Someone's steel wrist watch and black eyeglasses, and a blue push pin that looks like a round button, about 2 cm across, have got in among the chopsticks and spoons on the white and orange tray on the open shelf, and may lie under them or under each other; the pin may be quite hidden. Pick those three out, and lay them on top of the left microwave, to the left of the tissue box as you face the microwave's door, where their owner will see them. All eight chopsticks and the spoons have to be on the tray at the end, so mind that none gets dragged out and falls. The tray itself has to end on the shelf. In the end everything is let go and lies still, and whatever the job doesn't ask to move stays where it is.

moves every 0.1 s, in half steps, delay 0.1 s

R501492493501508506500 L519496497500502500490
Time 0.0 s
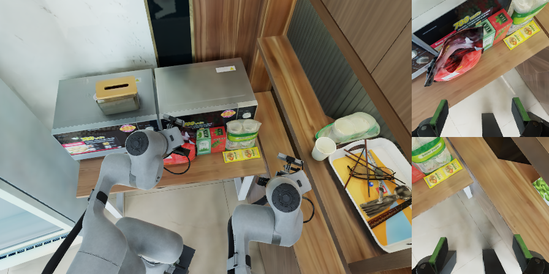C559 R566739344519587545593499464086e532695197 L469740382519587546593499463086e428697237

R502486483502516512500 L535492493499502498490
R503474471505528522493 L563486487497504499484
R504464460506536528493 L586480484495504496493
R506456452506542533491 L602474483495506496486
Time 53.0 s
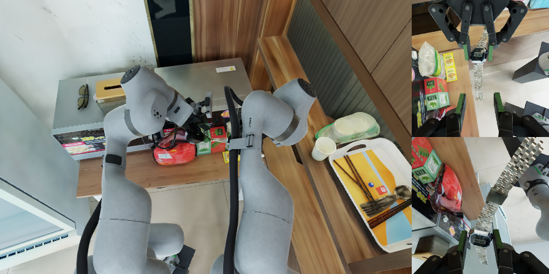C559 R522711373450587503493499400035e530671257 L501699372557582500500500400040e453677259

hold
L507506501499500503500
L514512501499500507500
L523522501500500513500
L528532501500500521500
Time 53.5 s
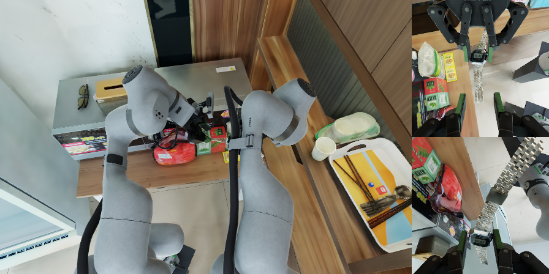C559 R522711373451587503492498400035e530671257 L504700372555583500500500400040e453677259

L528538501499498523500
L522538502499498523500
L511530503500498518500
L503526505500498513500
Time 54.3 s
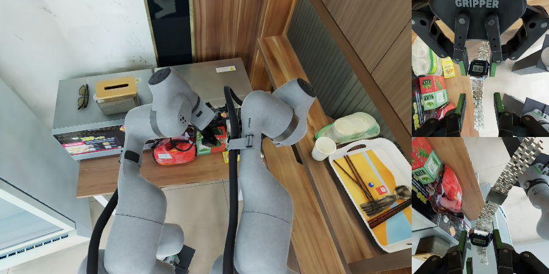C559 R522711373451587503492498400035e530671257 L511706372547588499500499400040e455677260

L495524503501498506500
L492522502501500506500
L491518500
L491512500
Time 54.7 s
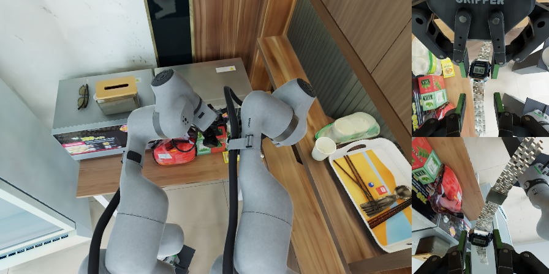C559 R522711373451587503492498400035e529671257 L511708372546589499500499400040e455677260

L489510501
L489508501
L489510501
L491510500
L495508498502500504460
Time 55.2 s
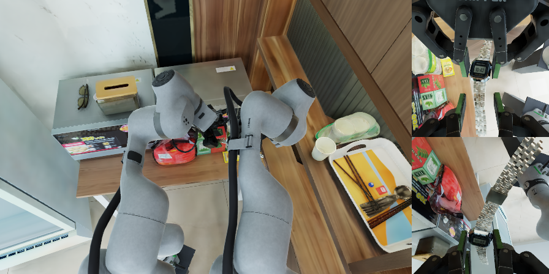C559 R522712373451587502492498400035e529671257 L511710373545589500500499400038e456677260

L497506499501500502460
L499504498501500502463
L499502498500500500472
L499500498502500499481
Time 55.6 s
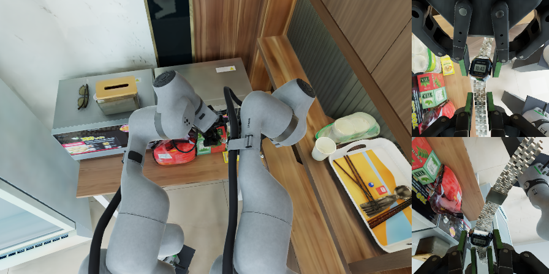C559 R522712373451587503491498400035e529671257 L511710373544590500500499400015e456677260

L497500499502500499485
L497500499502500499485
L497500499500500500485
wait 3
R500496500
R502496499
R503494501501498502522
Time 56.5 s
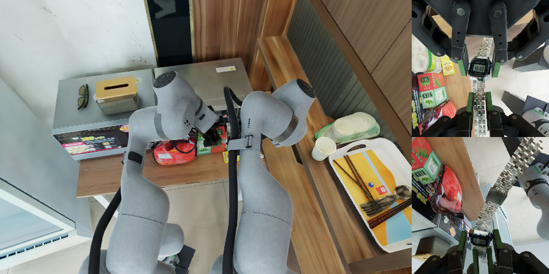C559 R522712373451587503491498400035e529671257 L511710372544590500500500400015e456677260

R504492500501498502522
R504492500501498502522
R502494499501498502514
R506482499500498500506
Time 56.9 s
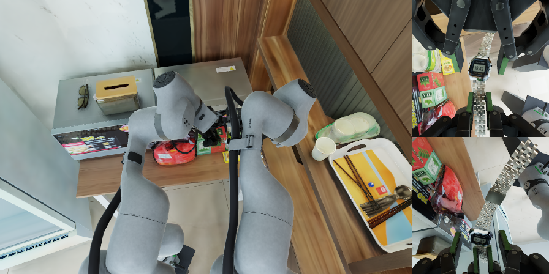C559 R523711373451587503491499400057e530671257 L510711372544590500501499400015e456677260

R513468500
R525448500
R537432501
R542432503
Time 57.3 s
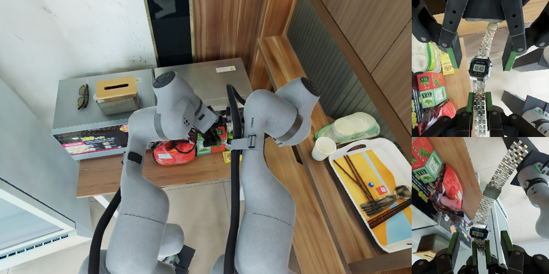C559 R525705372450587504492500400057e531671257 L510711372544590500500499400015e456677260

R543438504
R535460506
R526478507
R519490506
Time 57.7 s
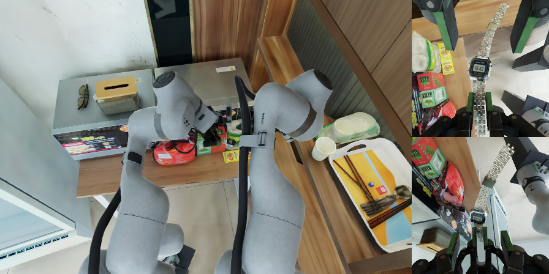C559 R528699372449586505492501400057e533671258 L510711372544590500500500400015e456677260

R514496506
R510498506
R506498506
hold
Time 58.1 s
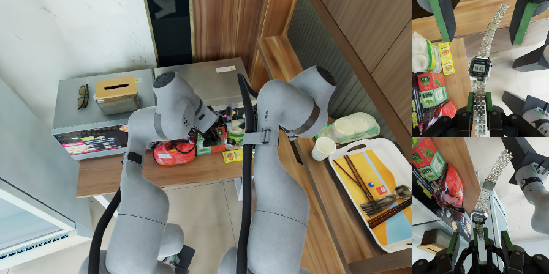C559 R530698372450587503492499400057e535670260 L510710373544590500500500400015e456677260

hold
hold
hold
hold
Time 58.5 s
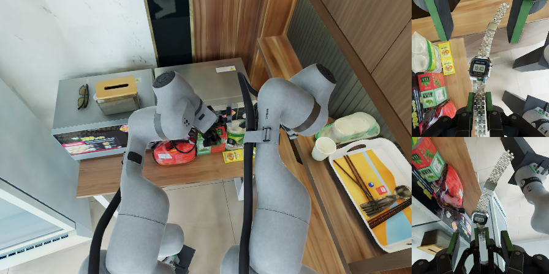C559 R530698373451587503492498400057e536670261 L510710372544590500500499400015e456677260

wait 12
R499504498
R499504498
L478498527502490499490e503498505
L414496598506462499490e510488527
L304494690511424499490e516476560
L322496669509434500490e511478555
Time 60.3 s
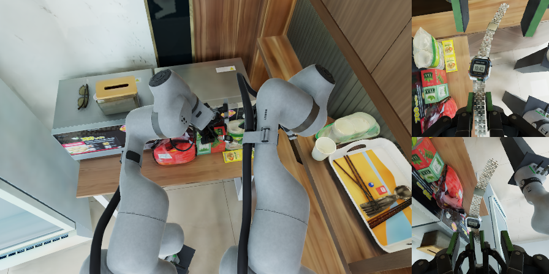C559 R529698372451587502492498400057e535670260 L501709382544589508514502401015e457676263

L219500705510408502490e505468586
L299502642506434503490e498476564
L180506660511404508490e490474584
L263504607507428505490e489482560
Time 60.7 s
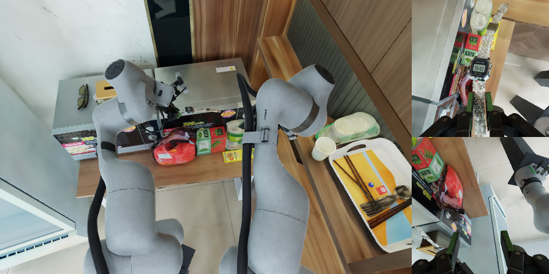C559 R529698372451587502492498400057e535670260 L463710408536589529552506415015e458673273

L135510600512400510490e480480578
L234508561508428507490e482486557
L132514531511406512490e469486570
L243510514507432510490e474490550
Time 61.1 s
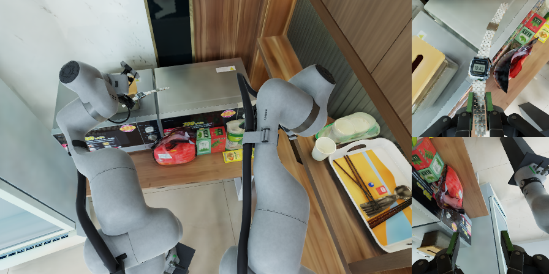C559 R530698372451587502492498400057e535670260 L414712418516588545583512446015e456670282

L177514476509418513490e464492555
L283510479505444509490e472494537
L258512453507438512490e467496540
L307508455506450511490e471498531
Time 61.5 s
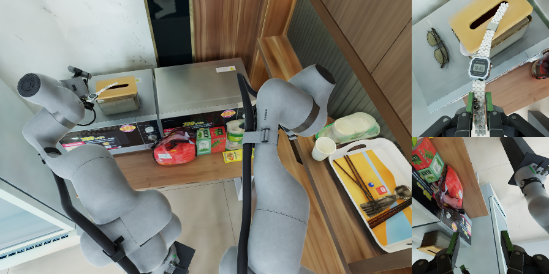C559 R530698372451587502492498400057e535670260 L372714413495587550596518478015e452669289

L369504470505464509490e479498520
L435500489503482505490
L482496505500492504490
L499494512
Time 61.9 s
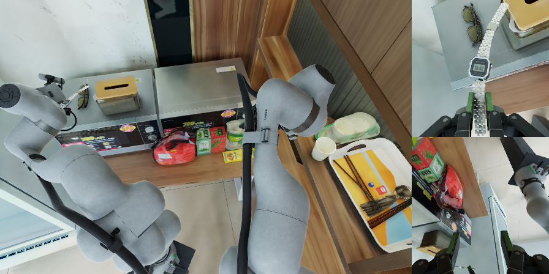C559 R530698372451587502492498400057e535670260 L356716408486586549598520493015e449669292

L501494511
L503496510
L503496510
L501498506
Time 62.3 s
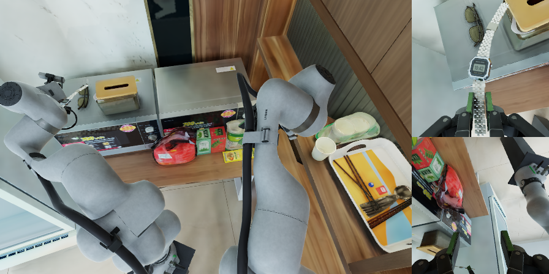C559 R530698372451587503492498400057e535670260 L356715409485586549598521494015e449669292

hold
hold
hold
hold
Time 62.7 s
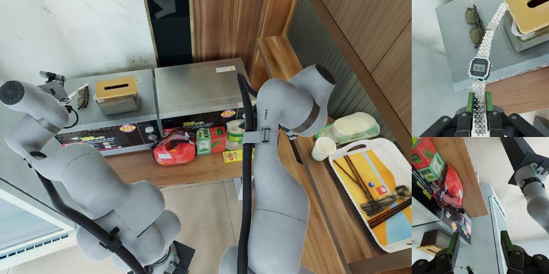C559 R530698372451587503492499400057e535670260 L356715410484586549597522494015e449669293

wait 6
R508496485501506502500 L495514512504494498490
R515494469504514503500 L487526523504488495490
R525490444504524503500 L478546536507478492490
R531488425505530502500 L473560548508474489490
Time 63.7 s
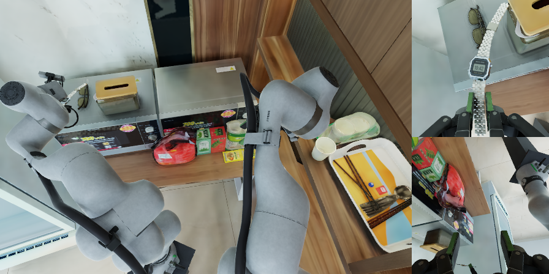C559 R532697371449586507486500401057e532671257 L354717412483585550598521499015e448669294

R530488407504534500500 L468568555508470489490
R528490399503536501500 L467572558508468489490
R526492396504538503500 L466570559510468488490
R525494398503540505500 L462570556510466488490
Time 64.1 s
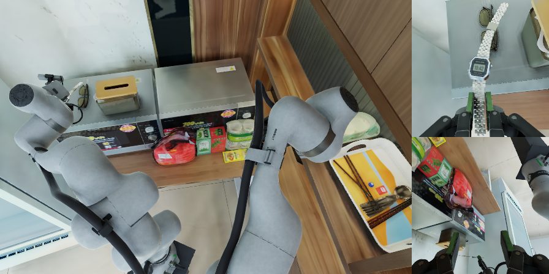C559 R538694359451585519470504405057e521675247 L349727420479584550598516514015e443669301

R525496401501540506500 L460568553510466488490
R523498402501542506500 L457566552510466488490
R524498404499542507500 L456566553508466489490
R525496406500542509500 L452564555508464489490
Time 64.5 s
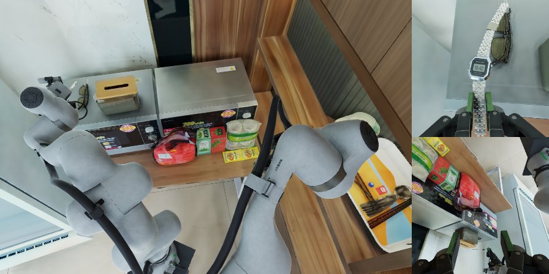C559 R544692345454583532453508412057e511681238 L344738427475583550595510531015e438670308

R526496407500542509500 L451562557508466489490
R528496408500542509500 L451560557510466488490
R529496410500542509500 L456560553509474491490
R529498410499544507500 L462560547507478492490
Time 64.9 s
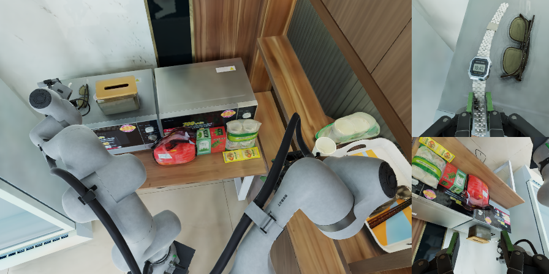C559 R549689333458579544438510422057e502689231 L338749434472583548589504546015e432673316

R531500409499544507500 L471556536504486495490
R534502405497544506500 L478550527503492496490
R535502404497544506500 L483538518
R537502403495544507500 L486528512
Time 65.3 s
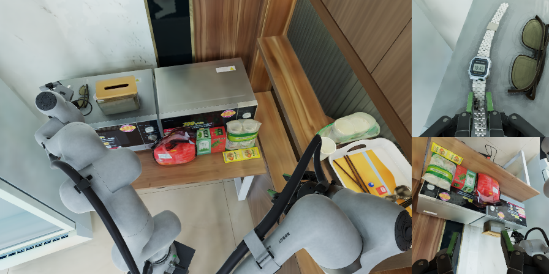C559 R554686320465575556424511436057e495697229 L336758438471583548586502550015e428676322

R537502403495544507500 L489512508
R537502403495544507500 L492502506
R536502406496544509500 L494496506
R536502406496544509500 L496498505
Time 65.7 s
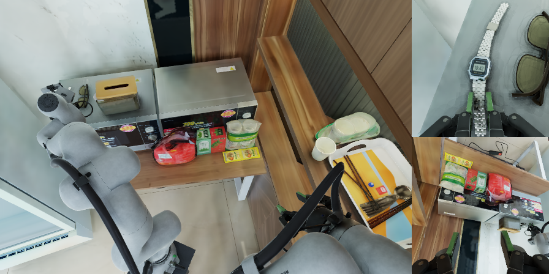C559 R559684307474572565413512452057e489703228 L335760439470583547586502550015e427677323

R536502406495544512500 L496500505504498498516
R535502404495544512500 L495502503504498498516
R537502403495546512500 L495502503504498498516
R537500403495546512500 L496502500503498496509
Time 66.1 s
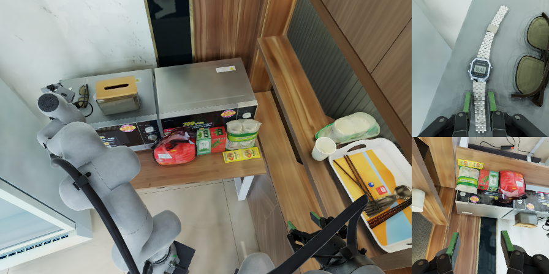C559 R565683294485568572405511470057e485708230 L335760439470582548586502551030e427677324

R535500404495546512500 L498488496
R535498404496546514500 L503472492
R531496413495542512500 L507448483
R529494422495540512500 L513428473
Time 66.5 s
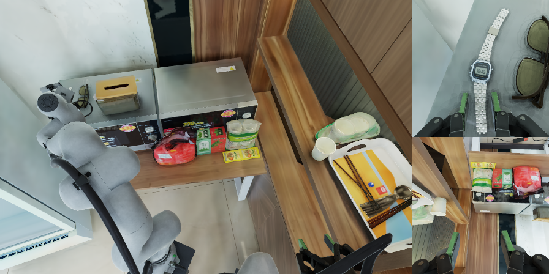C559 R570682282497565576401509489057e482711233 L334758440469582549586502551031e427676323

R518496445492528511500 L519412458
R511498465489520510500 L520404449
R507500478489514508500 L519418449
R504502482489512508500 L517420446
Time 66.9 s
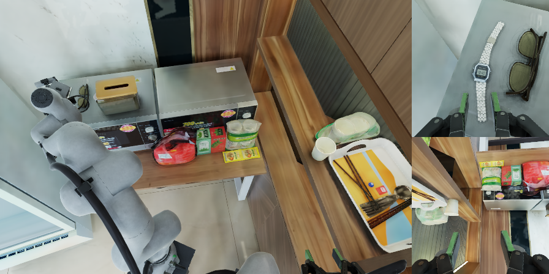C559 R572681277502563578400508497057e481712235 L336745437470581550586501551031e431674318

R505502484489510508500 L516422444
R505502484489510508500 L513422443
R502500487490508507500 L512418442
R503498492492504506500 L513422443
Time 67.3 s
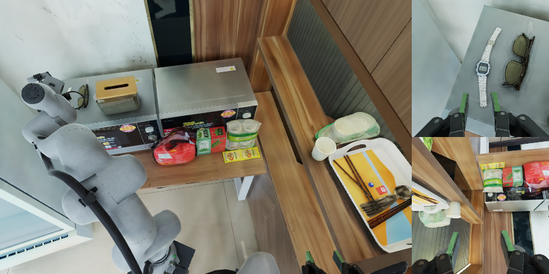C559 R572682275504565576400506500057e481712235 L337733432470581550586500551031e435672312

R503498496493502504500 L512432446
R504500500 L511444453495500498500
R504500503 L509464461495500498500
L507472467495500498500
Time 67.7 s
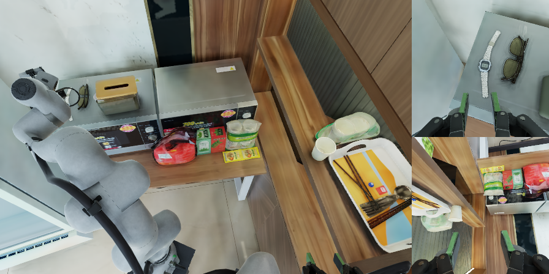C559 R573682275504568574400504502057e482710236 L338724427470581551586500551031e437670308

L505478470493500499500
L505478470493500499500
L505478470495500498500
L505478470
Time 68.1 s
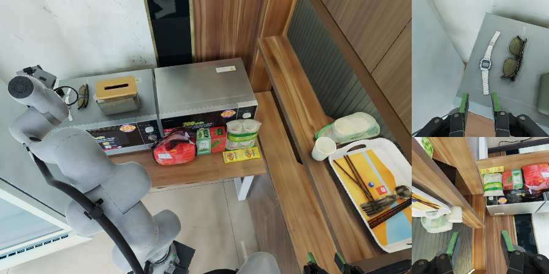C559 R573682275503568573400503502057e482709237 L338720426470581550586500551031e439670306

L505480470
L506480472
L507482474
L506488477495500498500
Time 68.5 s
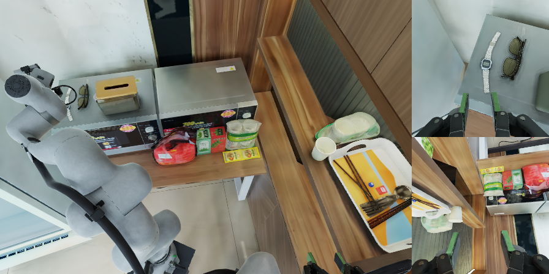C559 R573681275503568573400503502057e482709237 L338718424470581550586500551031e439670305

L505494479495500498500
L505498479495498498500
L503500480495498498500
L503500480495498498500
